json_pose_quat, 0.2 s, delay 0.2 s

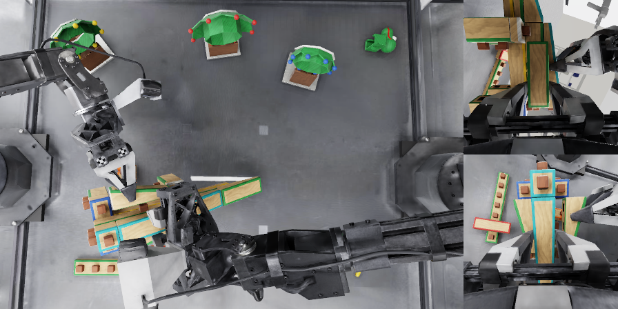R -74 108 185, 9 67 -74, 96 15 25, 31. L -21 151 182, -86 -37 -36, -19 -43 89, 31. Camera -7 -11 712, 9 -1 -100, 2 -100 1
{"right": {"position": [-0.074, 0.108, 0.185], "rotation": [0.182, -0.571, -0.737, -0.314], "gripper": 0.031}, "left": {"position": [-0.021, 0.151, 0.182], "rotation": [0.417, 0.753, -0.337, -0.382], "gripper": 0.031}}

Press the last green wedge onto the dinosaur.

{"right": {"rotation": [0.181, -0.571, -0.737, -0.313], "gripper": 0.000}, "left": {"position": [-0.026, 0.152, 0.176], "rotation": [0.411, 0.756, -0.330, -0.388], "gripper": 0.000}}
